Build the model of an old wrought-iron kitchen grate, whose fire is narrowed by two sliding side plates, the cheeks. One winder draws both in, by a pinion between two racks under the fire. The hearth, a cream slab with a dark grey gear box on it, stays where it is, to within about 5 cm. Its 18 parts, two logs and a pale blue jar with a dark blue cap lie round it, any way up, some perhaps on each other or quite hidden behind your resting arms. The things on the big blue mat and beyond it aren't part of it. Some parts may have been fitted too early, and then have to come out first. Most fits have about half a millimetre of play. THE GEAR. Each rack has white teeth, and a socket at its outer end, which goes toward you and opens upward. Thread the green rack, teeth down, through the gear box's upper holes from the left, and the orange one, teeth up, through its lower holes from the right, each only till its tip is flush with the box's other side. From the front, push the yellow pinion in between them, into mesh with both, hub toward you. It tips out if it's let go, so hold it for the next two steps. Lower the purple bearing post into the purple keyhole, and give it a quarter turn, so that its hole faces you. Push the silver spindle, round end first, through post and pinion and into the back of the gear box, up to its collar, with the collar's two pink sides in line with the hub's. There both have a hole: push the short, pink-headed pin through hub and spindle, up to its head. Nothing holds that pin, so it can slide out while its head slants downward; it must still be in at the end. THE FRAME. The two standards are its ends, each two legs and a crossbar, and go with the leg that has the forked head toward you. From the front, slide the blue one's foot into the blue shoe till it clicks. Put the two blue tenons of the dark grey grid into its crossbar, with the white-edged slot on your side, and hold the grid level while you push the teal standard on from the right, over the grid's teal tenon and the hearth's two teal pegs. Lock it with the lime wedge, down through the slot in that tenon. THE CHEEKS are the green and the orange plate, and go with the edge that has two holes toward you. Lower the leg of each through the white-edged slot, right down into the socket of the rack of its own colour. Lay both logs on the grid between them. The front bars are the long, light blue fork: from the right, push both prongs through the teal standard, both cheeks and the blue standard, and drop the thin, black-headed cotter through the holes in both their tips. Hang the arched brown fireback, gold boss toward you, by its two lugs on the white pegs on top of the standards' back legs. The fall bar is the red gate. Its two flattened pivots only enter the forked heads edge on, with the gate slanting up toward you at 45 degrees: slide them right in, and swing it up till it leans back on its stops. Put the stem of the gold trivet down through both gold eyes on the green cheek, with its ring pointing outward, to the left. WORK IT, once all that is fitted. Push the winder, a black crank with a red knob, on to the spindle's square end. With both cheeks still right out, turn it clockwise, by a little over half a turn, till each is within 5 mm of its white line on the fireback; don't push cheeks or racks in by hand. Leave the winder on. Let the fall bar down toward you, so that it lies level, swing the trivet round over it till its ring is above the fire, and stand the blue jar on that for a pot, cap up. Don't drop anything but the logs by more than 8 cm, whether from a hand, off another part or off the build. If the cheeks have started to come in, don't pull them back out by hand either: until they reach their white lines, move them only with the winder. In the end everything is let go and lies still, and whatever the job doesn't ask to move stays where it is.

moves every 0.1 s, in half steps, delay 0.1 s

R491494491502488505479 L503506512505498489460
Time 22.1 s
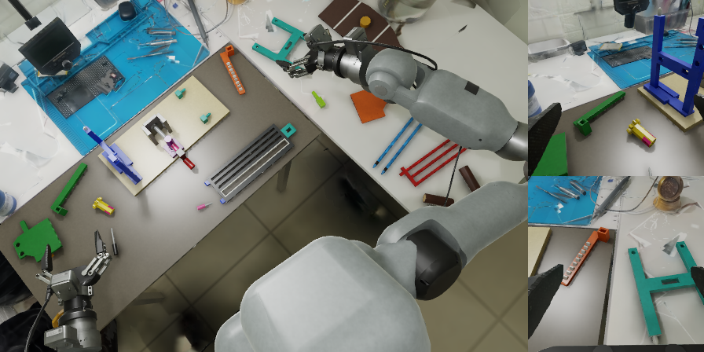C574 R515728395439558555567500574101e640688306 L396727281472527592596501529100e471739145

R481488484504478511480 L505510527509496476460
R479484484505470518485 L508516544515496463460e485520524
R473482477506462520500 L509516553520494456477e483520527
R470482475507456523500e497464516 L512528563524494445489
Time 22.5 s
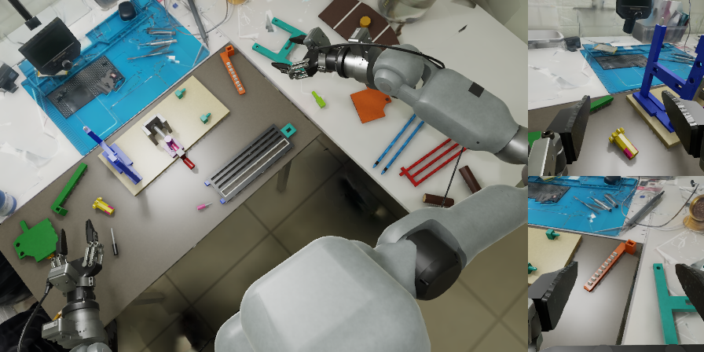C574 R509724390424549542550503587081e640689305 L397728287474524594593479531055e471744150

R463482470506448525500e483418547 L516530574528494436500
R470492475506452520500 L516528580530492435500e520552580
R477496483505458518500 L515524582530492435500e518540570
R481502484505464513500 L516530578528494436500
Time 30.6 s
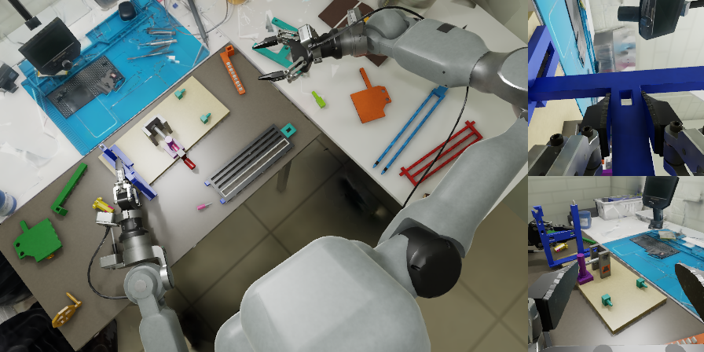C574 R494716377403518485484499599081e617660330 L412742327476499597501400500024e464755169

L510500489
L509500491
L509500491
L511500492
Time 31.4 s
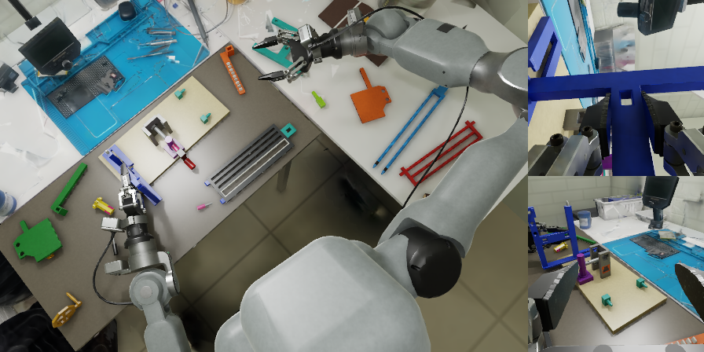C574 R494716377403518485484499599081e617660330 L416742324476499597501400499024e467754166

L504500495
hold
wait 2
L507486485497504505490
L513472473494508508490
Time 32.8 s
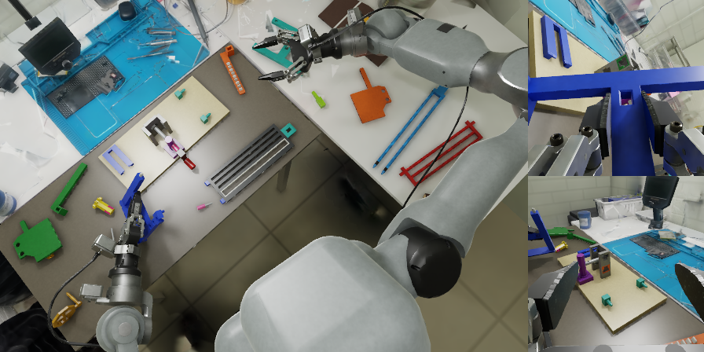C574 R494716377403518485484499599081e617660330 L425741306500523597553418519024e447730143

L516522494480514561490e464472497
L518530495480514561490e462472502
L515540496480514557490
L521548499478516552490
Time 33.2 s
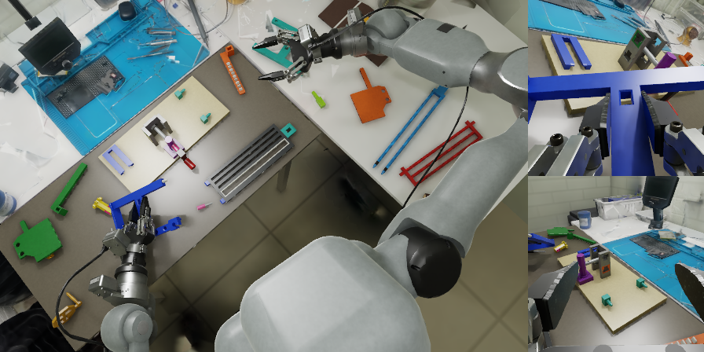C574 R494716377403518485484499599081e617660330 L427747304494537593586455523024e438723142

L519550498480516544490
L521544499483514536490
L512538497486510529490
L512528497491510520490
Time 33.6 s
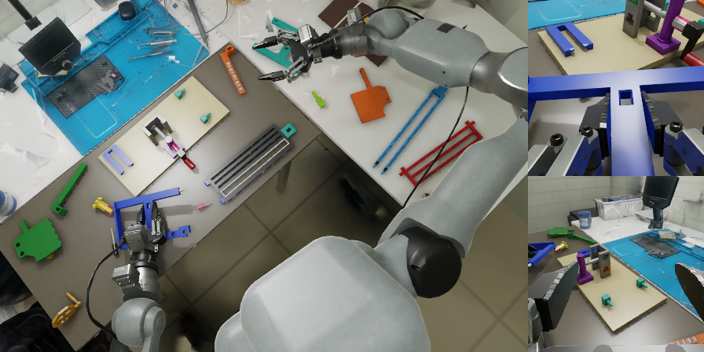C574 R494716377403518485484499599081e617660330 L430757303490547588598488518024e430719145

L507522499492508516490
L503520499493504515490
L502512501497502507490
L502504501
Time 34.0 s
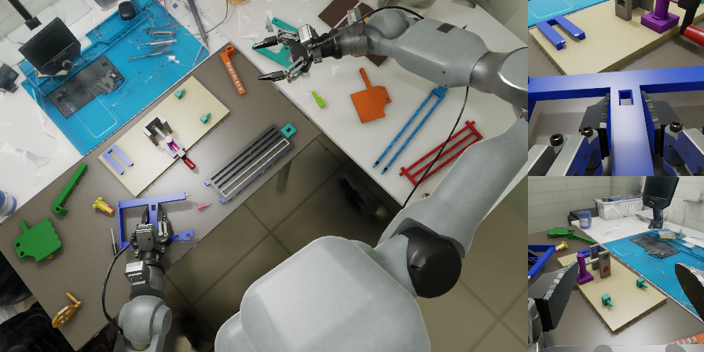C574 R494716377403518485484499599081e617660330 L431761303488550586599500514024e427718147

hold
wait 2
L497506501
L496512500
L497512501
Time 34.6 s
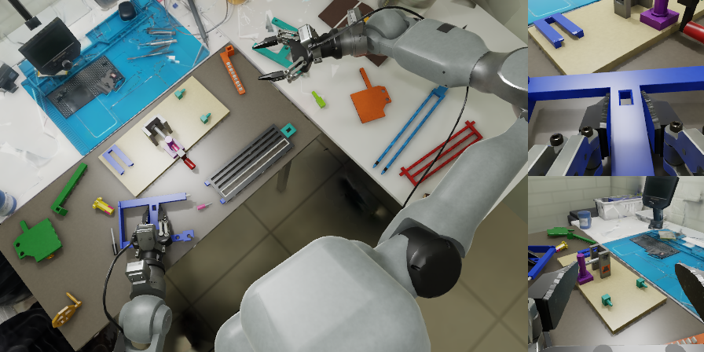C574 R494716377403518485484499599081e617660330 L431762303489550586599500513024e427718147

L502512501
L503512504
L504514502
L502508501
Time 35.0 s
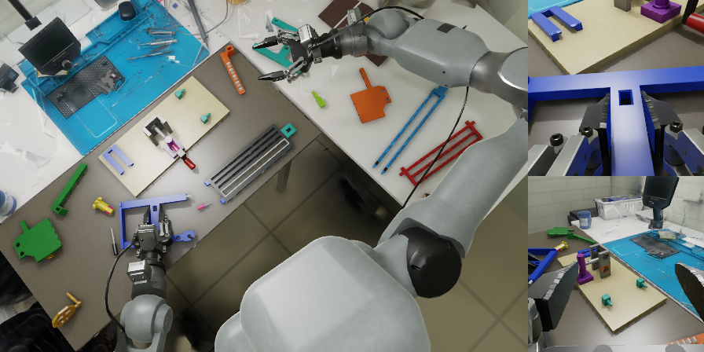C574 R494716377403518485484499599081e617660330 L431765303488550586599500513024e427719147

L500506500
L499506502
L500508500
L502504501
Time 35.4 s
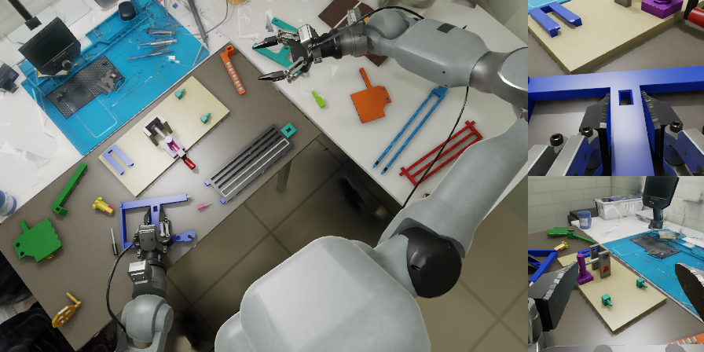C574 R494716377403518485484499599081e617660330 L431766303488550586599500513024e427719147

L502504501
L503504499
L501504498
L501504498
L501504498
L501504498
L501504498
L500500500
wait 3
L500500500500500500524
L500500500500500500524
L500498500502500501520
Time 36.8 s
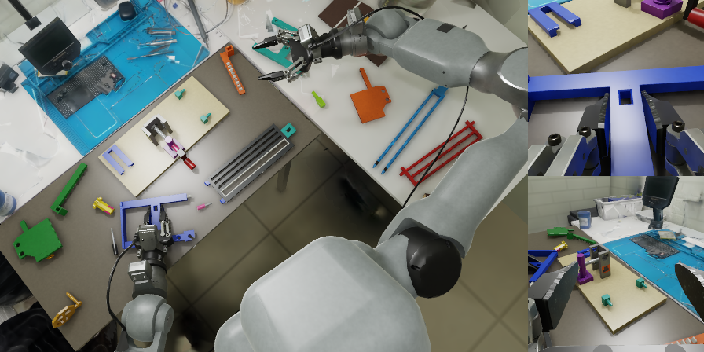C574 R494716377403518485484499599081e617660330 L431766303489550586599500513034e427720148

L499498502502500501506
hold
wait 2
L501494494
L502488486
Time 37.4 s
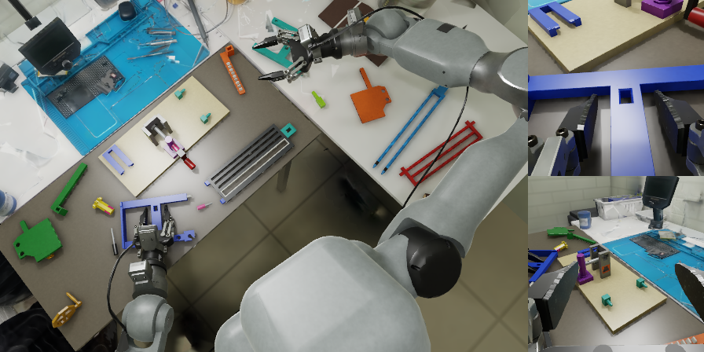C574 R494716377403518485484499599081e617660330 L431766303488550586599500513047e428719147

L503482475
L503480470
L505484471
L503490484
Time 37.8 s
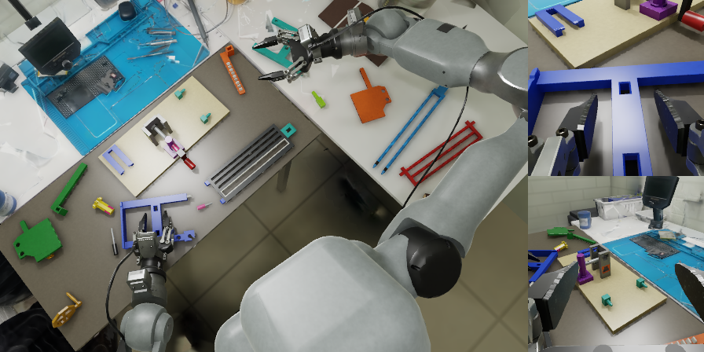C574 R494716377403518485484499599081e617660330 L431763298489549586599500513047e427712143

L502484477
L502474463
L504482473
L504494491
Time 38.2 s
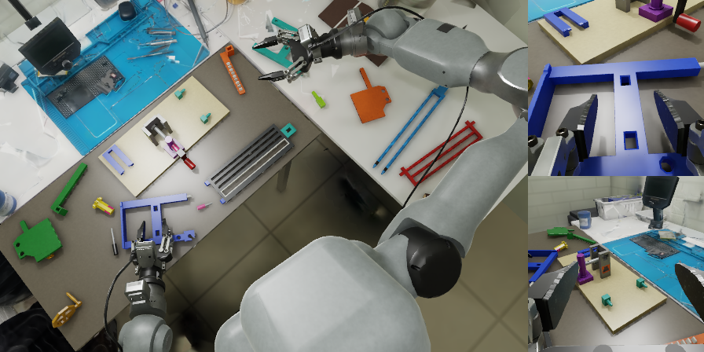C574 R494716377403518485484499599081e617660330 L432760293488549586599500513047e427704139

hold
hold
hold
L480492504498510504523
L462486506497518505523
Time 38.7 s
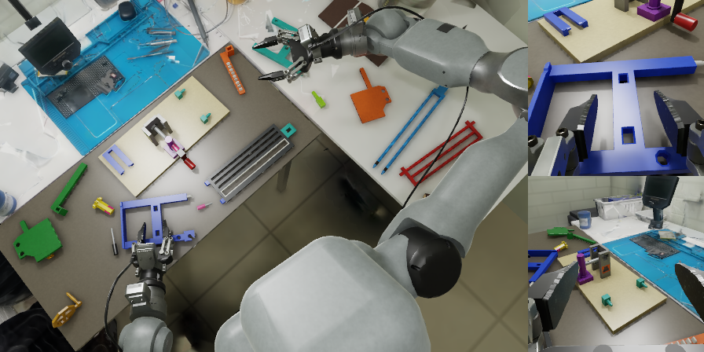C574 R494716377403518485484499599081e617660330 L432760293490550586599500511050e426702139

L428482508493522510515
L417480508490526511500
L390480513488524507500
L373484516484520501500
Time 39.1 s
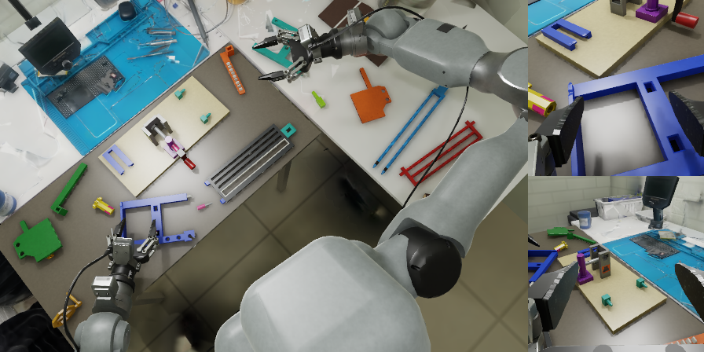C574 R494716377403518485484499599081e617660330 L422756294505554584600503492069e418692143

L362486522482516500500
L363490520478512499500
L365494519480516495500
L365498519482518492500
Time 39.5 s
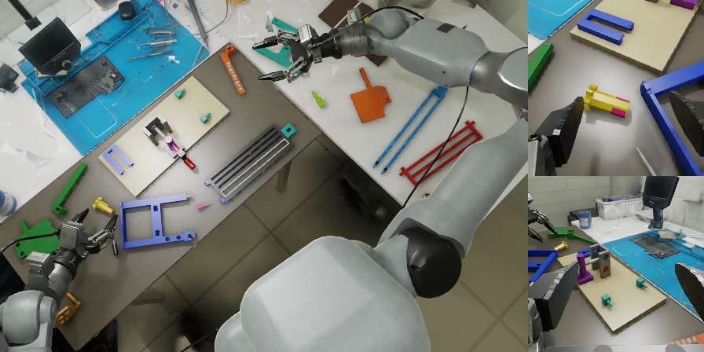C574 R494716377403518485484499599081e617660330 L399753298519564574597497477069e404676158

L370508514482518492500
L383510514486520491500
L397510512490518493500
L408512512491516496500
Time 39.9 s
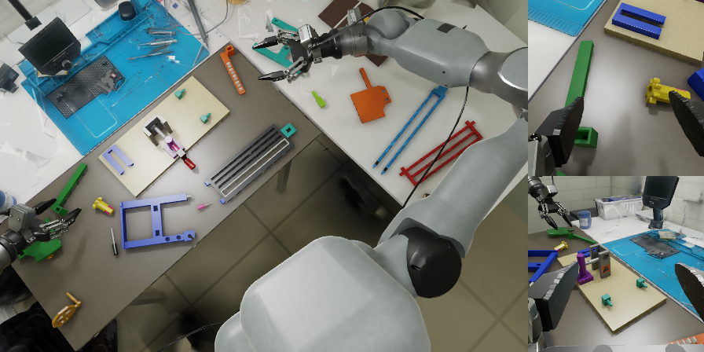C574 R494716377403518485484499599081e617660330 L379752302537568563591486461069e394658187

L429510511493512497500
L442506511495508497500
L455504506497506496500
L463504505496506498500
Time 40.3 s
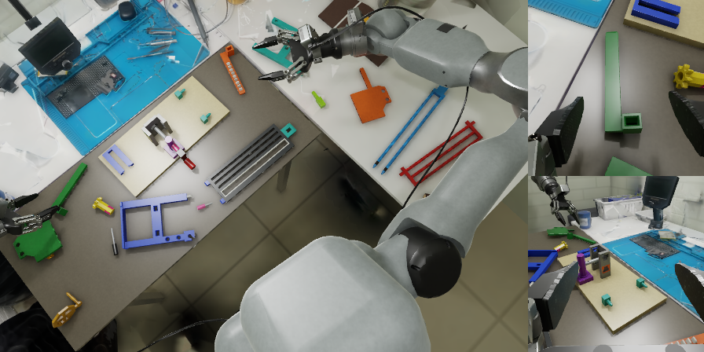C574 R494716377403518485484499599081e617660330 L367753304546569556586480453069e391661206

L477504502
L488500503
hold
hold
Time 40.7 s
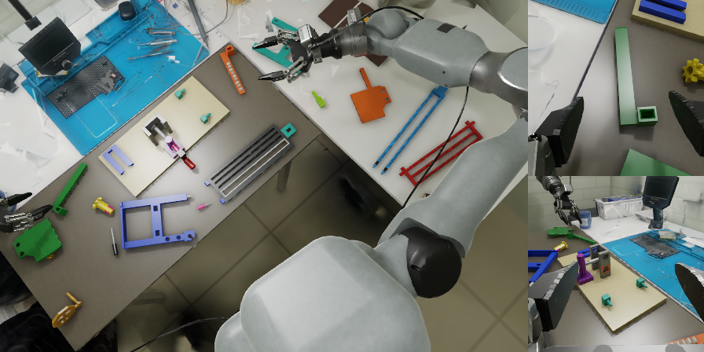C574 R494716377403518485484499599081e617660330 L363754305547569554585479452069e391664212

hold
hold
L511514510503500499481
L522528519504500500481
L530540525503500499486
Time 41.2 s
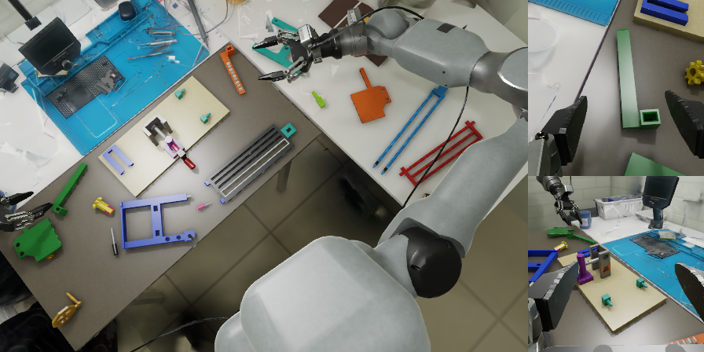C574 R494716377403518485484499599081e617660330 L364755306547569555586480452058e390665212

L533538529
L531534528
L528532524
L522526519
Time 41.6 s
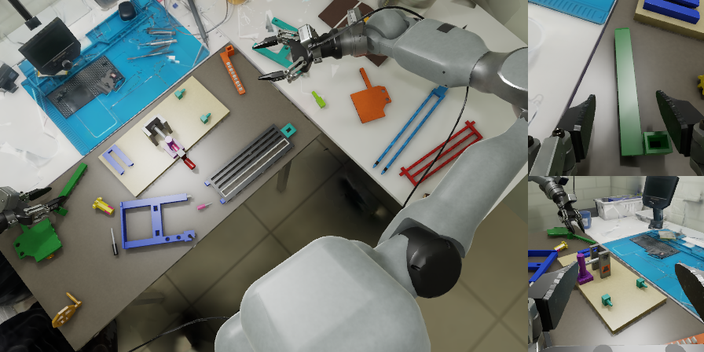C574 R494716377403518485484499599081e617660330 L369762312547568556586480452050e390667215

L517522515
L512514512
L508510511
L506504507
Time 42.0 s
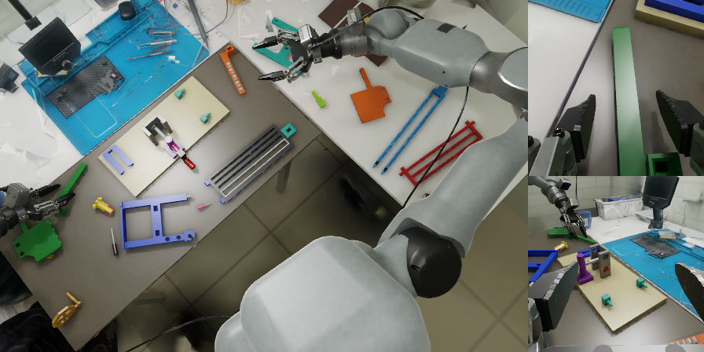C574 R494716377403518485484499599081e617660330 L372766314547568556585480452050e391668217

L503502504
hold
hold
L500502500502500501460
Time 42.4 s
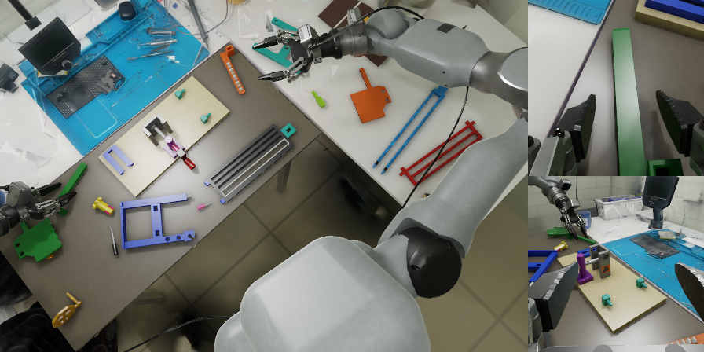C574 R494716377403518485484499599081e617660330 L373766315547568556585480452050e391669218

L500502500502500501460
L501502498501500498462
L500500500500500500481
L498500499500500500483
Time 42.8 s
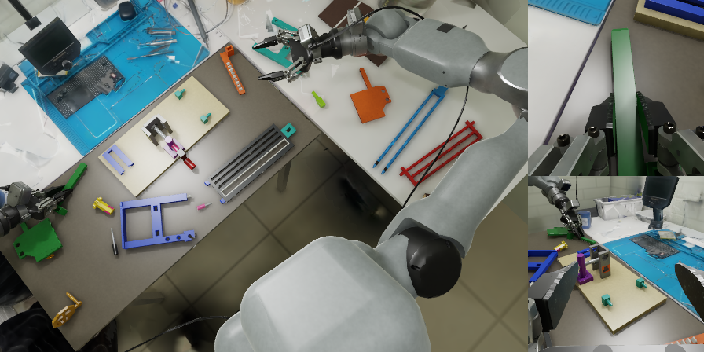C574 R494716377403518485484499599081e617660330 L373766315548567557585480452018e391669217

L498500499500500500483
L498500499500500500483
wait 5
L501478498
L500458496498500499490
L525444512501504503490
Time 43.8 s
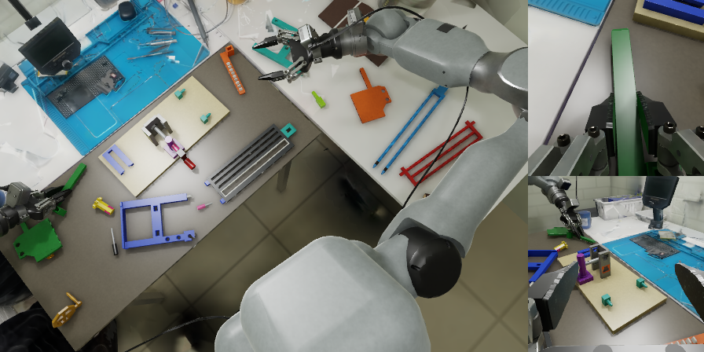C574 R494716377403518485484499599081e617660330 L373764315548568556585480452018e391667217

L553446524505510509490
L589456537508518511490
L602466541510522511490
L606474538508524511490
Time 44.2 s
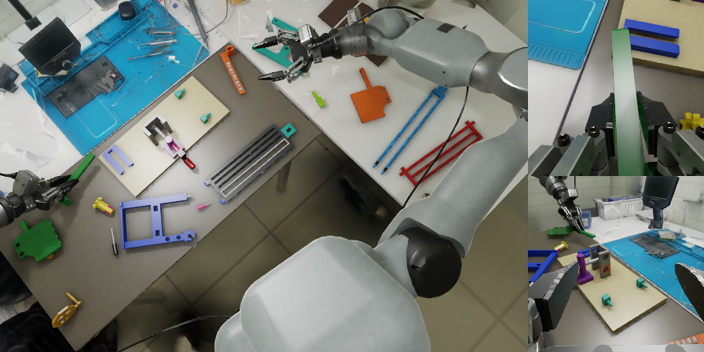C574 R494716377403518485484499599081e617660330 L384755320547569555582488444018e392659214

L599474538508522511490
L586478533507518510490
L576482531507516508490
L559484525506512507490e503494504
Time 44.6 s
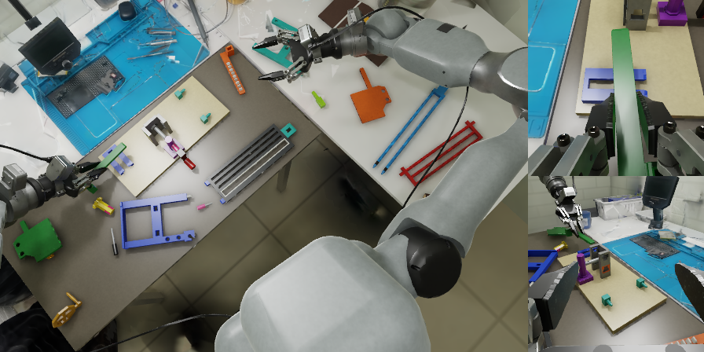C574 R494716377403518485484499599081e617660330 L401752327549570551574497433018e393653215

L544484518505510504490e502496501
L532484517504506502490
L525490512503504504490
L516492508
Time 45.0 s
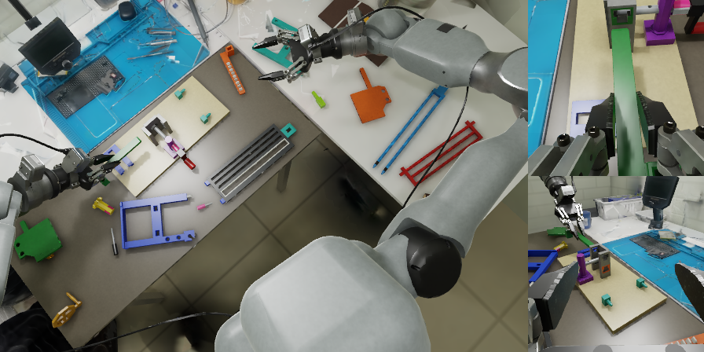C574 R494716377403518485484499599081e617660330 L409750330550571550570501429018e394652217

L507496503
L501498503
L501496503
L501496503
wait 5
L503502504502500496490
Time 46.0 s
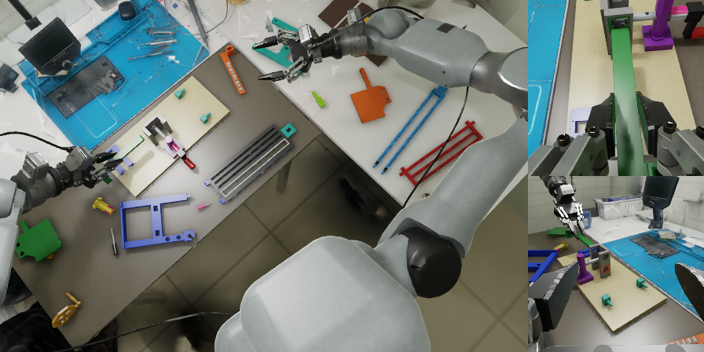C574 R494716377403518485484499599081e617660330 L411749331550571550570502428018e394652217

L504506506503500493490
L505508504
L505504504
L507498508
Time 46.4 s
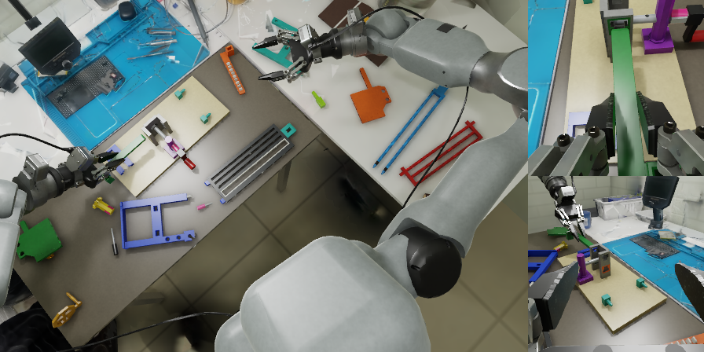C574 R494716377403518485484499599081e617660330 L412750331552569551570501428018e393653217

L506500507
L506502505
L506502505
L506502505
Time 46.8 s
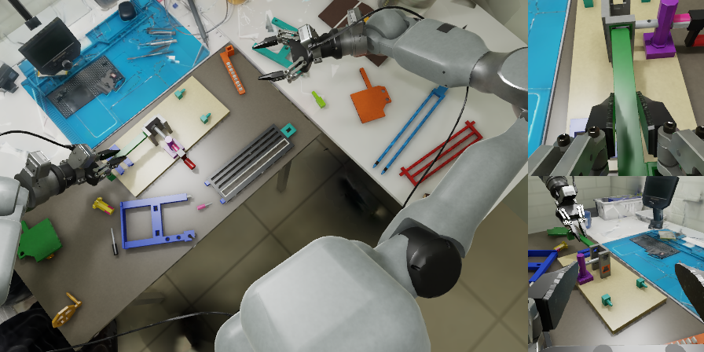C574 R494716377403518485484499599081e617660330 L413749333552568551570501428018e394653218

L507500503
L508502506
L511500510
L511500510
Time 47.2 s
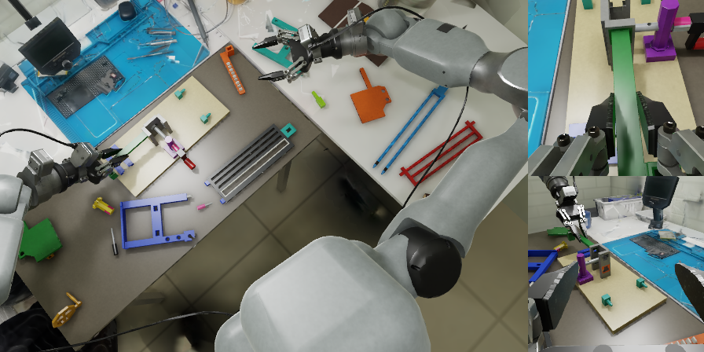C574 R494716377403518485484499599081e617660330 L414749334552568551570501428018e394653219

L509500509
L511502510
L511502510
L509500509
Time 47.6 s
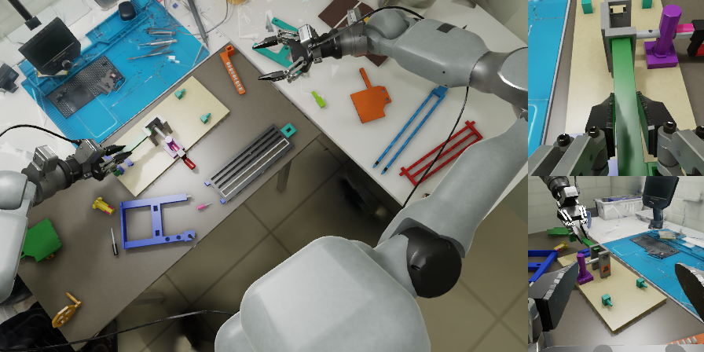C574 R494716377403518485484499599081e617660330 L416749336552568551570501428018e394653221

L509500509
L509500509
L509502509
L511502510
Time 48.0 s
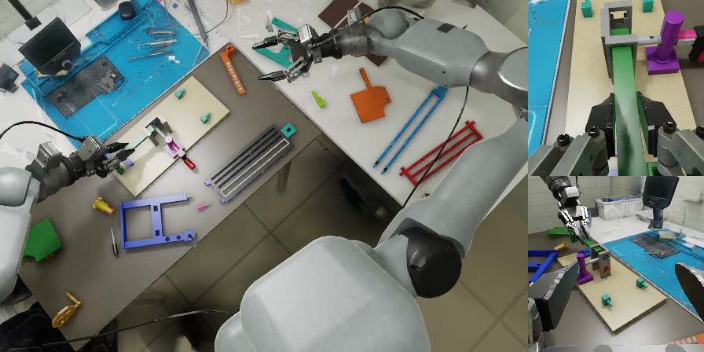C574 R494716377403518485484499599081e617660330 L418749338552568551570501428018e394653222

L509500509
L507500508
L509502509
L509502509
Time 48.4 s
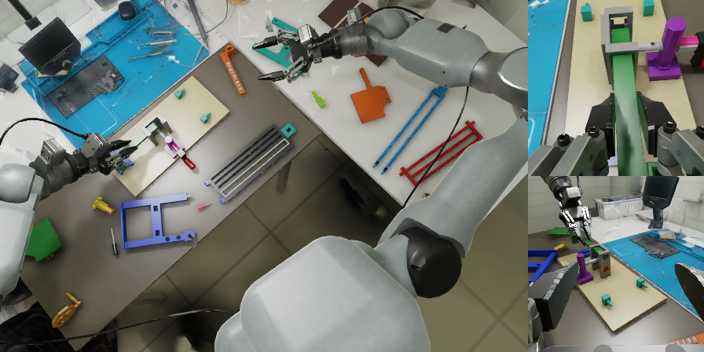C574 R494716377403518485484499599081e617660330 L419749339552568551570501428018e395653224

L509500509
L509502509
L509502509
L509502509
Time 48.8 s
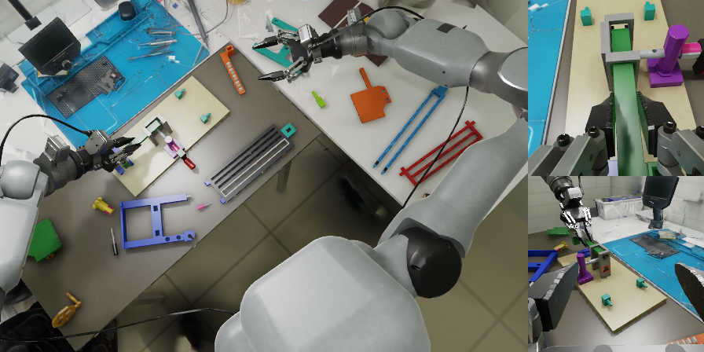C574 R494716377403518485484499599081e617660330 L421749341552568551570501428018e395653225

L510502511
L509502509
L505502504
L500500500
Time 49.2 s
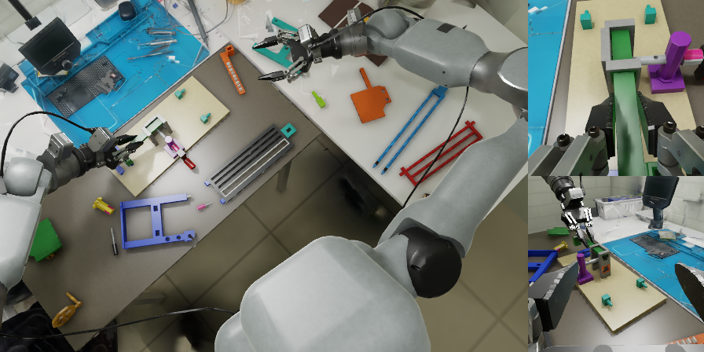C574 R494716377403518485484499599081e617660330 L423749342552568551570501428018e395653226

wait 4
L498500499
L499498497
L500496496499500502490
L499496497
hold
hold
hold
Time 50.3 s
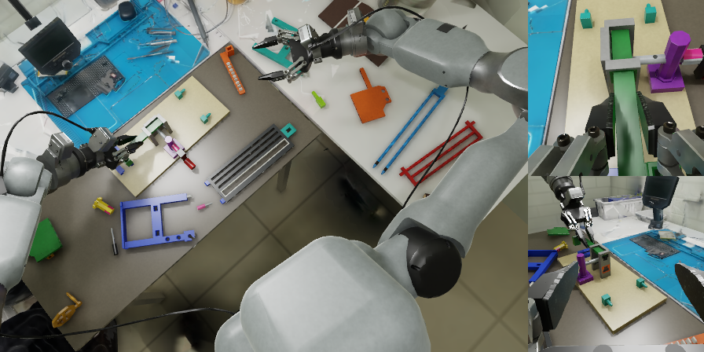C574 R494716377403518485484499599081e617660330 L423749342551569551570501428018e395652226

L503498504
L506496507
L506496507
L505498504
L505498504
L506496505
L506496505
L505498504
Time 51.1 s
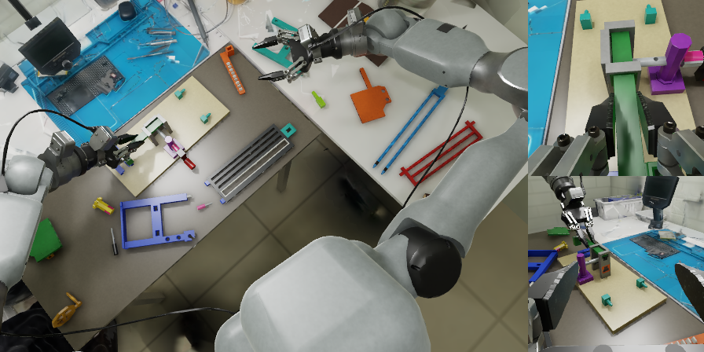C574 R494716377403518485484499599081e617660330 L423749343551569551570501428018e396652227

L505498504
L505498504
L504498502
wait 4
L502498501500500500524
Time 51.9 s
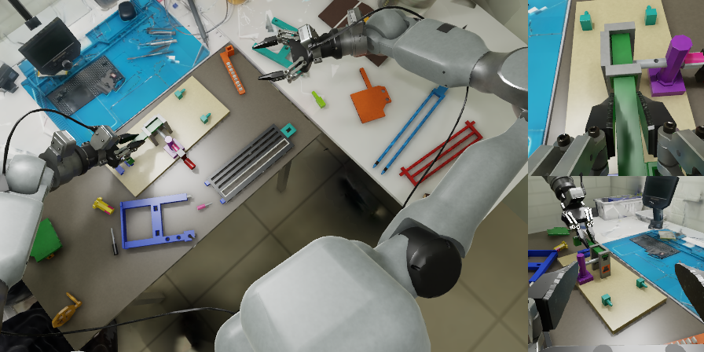C574 R494716377403518485484499599081e617660330 L423749343551569551570501428018e396652227

L502498501500500500524
L498500499500500500520
L495506496497500501505
L495508496
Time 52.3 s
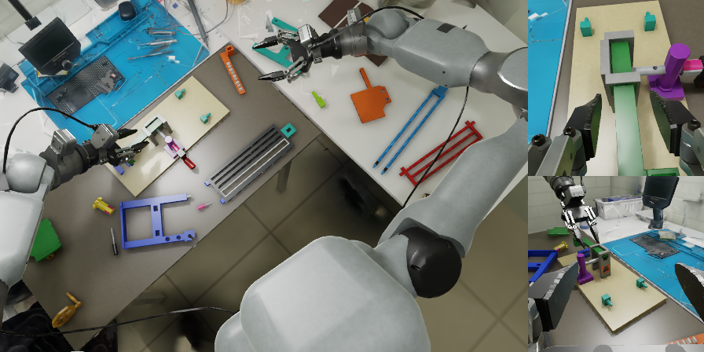C574 R494716377403518485484499599081e617660330 L425748344552569551569501428040e396652227

L495506497
L495504497
L492498494
L490492489
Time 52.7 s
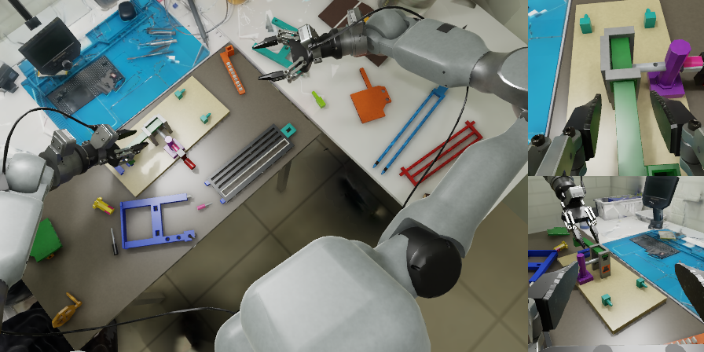C574 R494716377403518485484499599081e617660330 L424748343552569551569501428040e396651227

L483480483
L482474481
L479472479
L479472479
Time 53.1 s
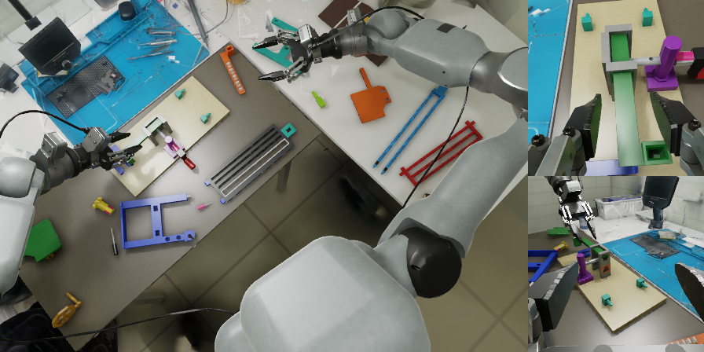C574 R494716377403518485484499599081e617660330 L421745340551569551569501428040e395650223

L486482487
L497494496
hold
hold
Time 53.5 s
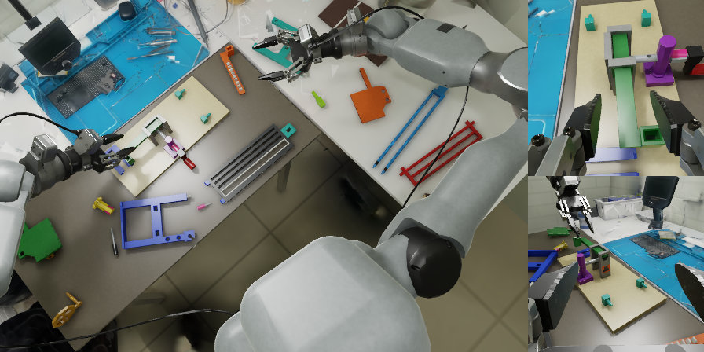C574 R494716377403518485484499599081e617660330 L418742338551569551570501428040e395649220

hold
R499504502510492493490 L487488485507496494539
R499508506519484487490 L472478469513494491539
R499508513531478481493 L448466451518490486528
R498508514540472477500 L440456439521490483509
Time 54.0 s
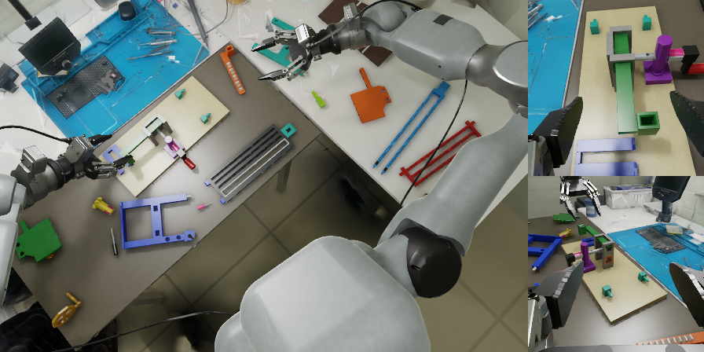C574 R494718377406526478475491597072e613657332 L414739334553563556572502430074e394651212

R494504517548466474500 L425446430525486479500
R494506522554462470500 L419438423529486476500
R488514521556460469500 L416442424528486478500
R481518518556458469500e433464515 L418448431525486479500
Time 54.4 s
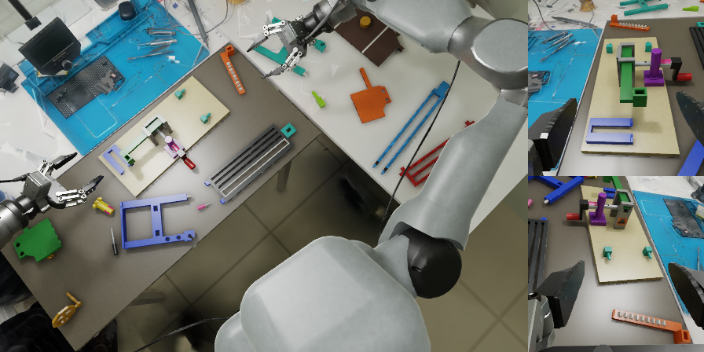C574 R494722380422555470447468578071e600648337 L400727319556543571577503437079e392658192

R474528514555458468500e434470513 L432454442521488483500
R463530514554458470500 L440462448519488487500
R458540509554456470500 L456466462516492490500
R456544510554456470500 L463478470511494492500
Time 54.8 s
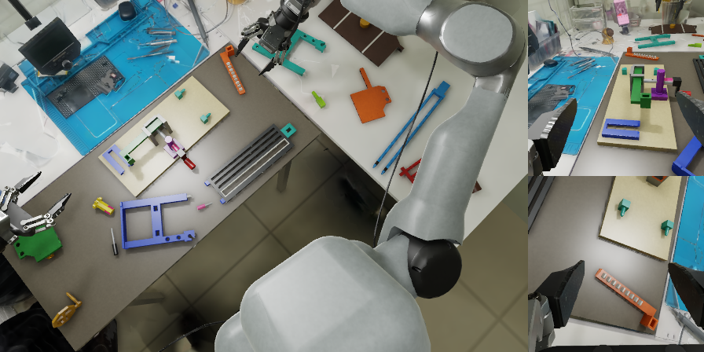C574 R489728384448583478418459541071e585640339 L388719307555525580582502443079e394665180

R460554515552454469500e422488506 L472480480510496493500
R462556520547452469500e423502508 L475486482507496494500
R462552529539456474500 L485492489
R470546541535458477500 L493494497
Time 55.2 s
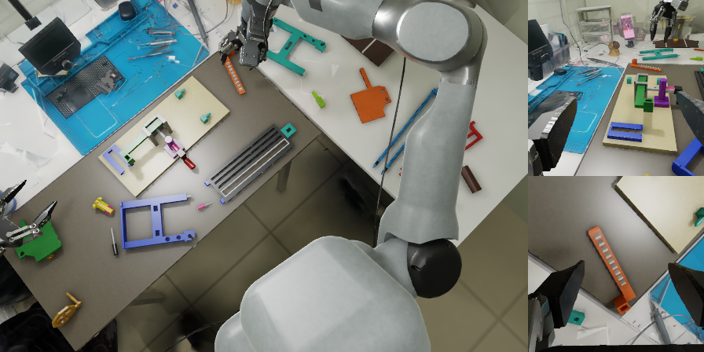C574 R481739389473596499404473496071e568636340 L383716302553518583584500446079e395667177

R481540551529466480500 L499496502
R482538544522470482500 L499496502
R487530538516476485500 L499496502
R490522531512482488500e472526509
